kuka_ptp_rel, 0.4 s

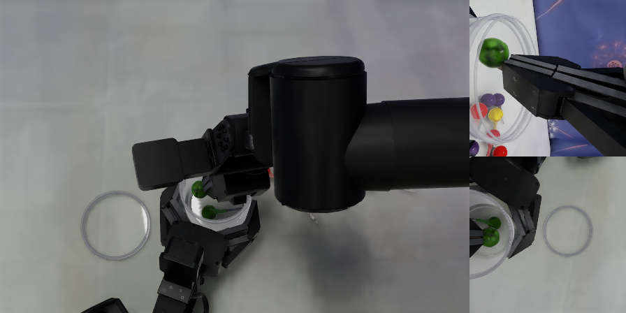R joints -70 -27 92 -114 -33 67 29, 347 25 116, 1 28 -96, 98 17 6, 3. L joints -1 29 -62 -86 18 -22 34, 358 18 51, 91 -37 -18, -37 -93 0, 99. Camera 157 8 862, 29 -1 -96, -5 -100 0

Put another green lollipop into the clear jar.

R: PTP_REL {A1 1.15, A2 4.76, A3 3.65, A4 8.38, A5 1.80, A6 -1.86, A7 1.68}
R: GRIP(0.0)
L: GRIP(79.5)
